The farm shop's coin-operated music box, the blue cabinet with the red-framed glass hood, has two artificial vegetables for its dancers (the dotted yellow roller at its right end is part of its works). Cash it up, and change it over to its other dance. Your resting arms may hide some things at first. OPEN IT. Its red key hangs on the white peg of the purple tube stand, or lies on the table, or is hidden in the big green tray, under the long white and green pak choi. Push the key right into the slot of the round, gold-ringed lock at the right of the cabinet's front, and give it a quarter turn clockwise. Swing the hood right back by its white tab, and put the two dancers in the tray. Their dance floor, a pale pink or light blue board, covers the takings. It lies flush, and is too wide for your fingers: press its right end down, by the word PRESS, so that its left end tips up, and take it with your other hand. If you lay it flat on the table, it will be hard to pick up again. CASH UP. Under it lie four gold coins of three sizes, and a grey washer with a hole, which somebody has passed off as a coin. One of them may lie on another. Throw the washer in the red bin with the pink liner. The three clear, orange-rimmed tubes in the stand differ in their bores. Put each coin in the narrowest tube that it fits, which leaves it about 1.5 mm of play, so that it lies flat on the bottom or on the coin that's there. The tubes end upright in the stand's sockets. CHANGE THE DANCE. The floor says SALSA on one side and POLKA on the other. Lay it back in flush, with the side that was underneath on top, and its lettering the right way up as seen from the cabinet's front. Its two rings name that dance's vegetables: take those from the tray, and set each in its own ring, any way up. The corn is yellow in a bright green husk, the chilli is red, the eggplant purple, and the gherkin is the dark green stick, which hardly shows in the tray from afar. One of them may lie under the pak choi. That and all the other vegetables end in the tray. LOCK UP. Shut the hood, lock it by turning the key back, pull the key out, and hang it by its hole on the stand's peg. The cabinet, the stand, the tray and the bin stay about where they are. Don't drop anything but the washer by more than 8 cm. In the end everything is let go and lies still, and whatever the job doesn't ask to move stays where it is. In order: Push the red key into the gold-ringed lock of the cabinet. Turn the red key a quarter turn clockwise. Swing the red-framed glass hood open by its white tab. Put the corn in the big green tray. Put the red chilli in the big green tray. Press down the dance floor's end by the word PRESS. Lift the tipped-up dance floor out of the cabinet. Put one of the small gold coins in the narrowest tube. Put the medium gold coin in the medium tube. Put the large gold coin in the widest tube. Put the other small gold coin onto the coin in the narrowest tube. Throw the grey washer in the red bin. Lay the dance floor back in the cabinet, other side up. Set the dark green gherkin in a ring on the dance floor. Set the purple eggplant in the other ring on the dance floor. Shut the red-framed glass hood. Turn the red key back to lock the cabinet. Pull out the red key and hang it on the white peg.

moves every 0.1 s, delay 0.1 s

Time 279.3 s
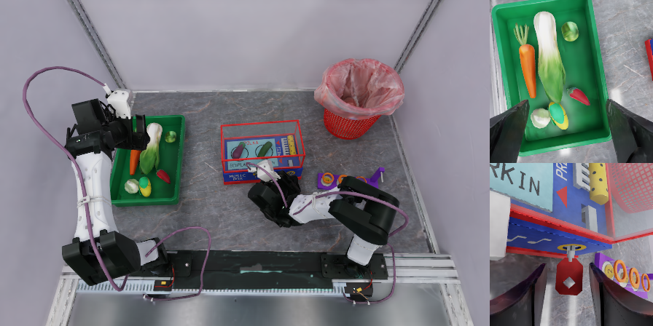C560 R532723364525531592574433503043 L411671377510565576599500487080

R506501497497500529500
R503501497497500531500
R501503497496499532500
R500505496495499532500
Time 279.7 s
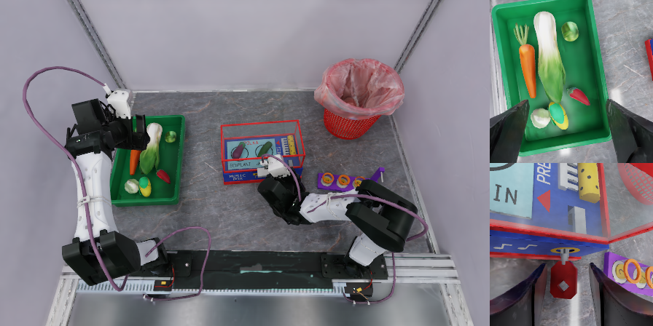C560 R532722365518537591587451502043 L411671377510565576599500487080

R500506495495499533500
R499505495495498533500
R498506495496498534500
R497505495496497534500
